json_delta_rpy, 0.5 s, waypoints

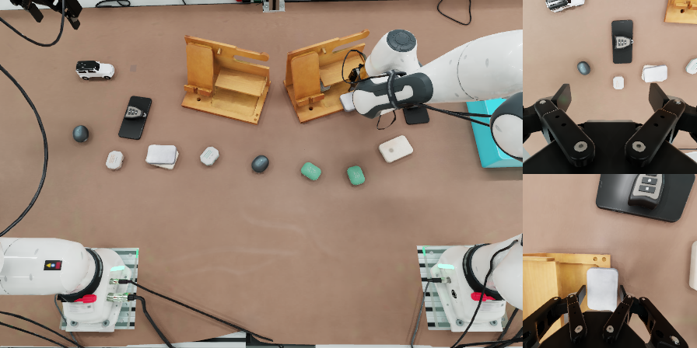R 554 -268 26, 14 5 -99, -94 -30 -15, 73. L 541 508 419, -4 6 -100, -23 -97 -5, 88. Camera -48 26 1045, 32 2 -95, -1 -100 -3

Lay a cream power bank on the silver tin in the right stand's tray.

{"right": {"position": {"x": -55.0, "y": -31.7, "z": 63.1}, "rotation": {"roll": -0.6, "pitch": 1.7, "yaw": 1.1}}}
